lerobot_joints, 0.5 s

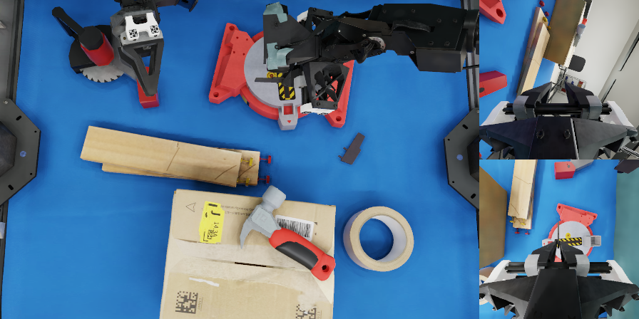R joints -20 -1 29 6 34 -19, 113 -76 130, 9 41 -91, 99 3 11, 3. L joints 47 21 22 -57 96 39, 86 148 152, -90 -27 -33, -25 -31 92, 29. Camera -178 7 784, 23 0 -97, 2 -100 1
{"right_j1.pos": -19.6, "right_j2.pos": -0.9, "right_j3.pos": 29.1, "right_j4.pos": 6.5, "right_j5.pos": 34.2, "right_j6.pos": -18.9, "right_grip.pos": 4, "left_j1.pos": 47.0, "left_j2.pos": 21.4, "left_j3.pos": 22.1, "left_j4.pos": -57.1, "left_j5.pos": 96.1, "left_j6.pos": 38.9, "left_grip.pos": 42}

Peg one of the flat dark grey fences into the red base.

{"right_j1.pos": -31.0, "right_j2.pos": -6.2, "right_j3.pos": 37.5, "right_j4.pos": 11.2, "right_j5.pos": 37.7, "right_j6.pos": -22.7, "right_grip.pos": 0, "left_j1.pos": 47.0, "left_j2.pos": 21.4, "left_j3.pos": 22.1, "left_j4.pos": -57.1, "left_j5.pos": 96.1, "left_j6.pos": 38.9, "left_grip.pos": 44}
